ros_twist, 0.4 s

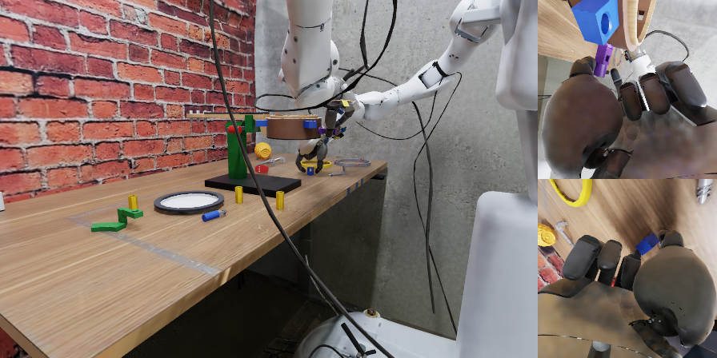R 506 -243 21, 6 -50 -87, -99 -11 0, 40, tips -68 -139 230, -63 -187 229, -30 -140 134, -6 -137 139, 10 -146 127. L 333 14 194, 60 -50 -62, -14 -83 54, 30, tips -60 150 218, -58 190 219, -28 153 120, -7 157 116, 12 161 110. Camera 28 820 242, 52 -83 -22, -85 -53 0

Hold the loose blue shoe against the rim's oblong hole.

right_twist: {linear: {x: -0.002, y: -0.001, z: -0.002}, angular: {x: 0.00, y: 0.01, z: 0.01}}
right_gripper: {position: 0.000}
right_thumb: {thumb_x: 0.016, thumb_y: -0.026, thumb_z: -0.007}
right_index: {index_x: 0.008, index_y: 0.022, index_z: -0.005}
right_middle: {middle_x: 0.000, middle_y: 0.000, middle_z: 0.000}
right_ring: {ring_x: 0.000, ring_y: 0.000, ring_z: 0.000}
right_little: {little_x: 0.000, little_y: 0.000, little_z: 0.000}
left_twist: {linear: {x: 0.000, y: 0.000, z: 0.000}, angular: {x: 0.00, y: 0.00, z: 0.00}}
left_gripper: {position: 0.033}
left_thumb: {thumb_x: 0.000, thumb_y: 0.000, thumb_z: 0.000}
left_index: {index_x: 0.000, index_y: 0.000, index_z: 0.000}
left_middle: {middle_x: 0.000, middle_y: 0.000, middle_z: 0.000}
left_ring: {ring_x: 0.000, ring_y: 0.000, ring_z: 0.000}
left_little: {little_x: 0.000, little_y: 0.000, little_z: 0.000}
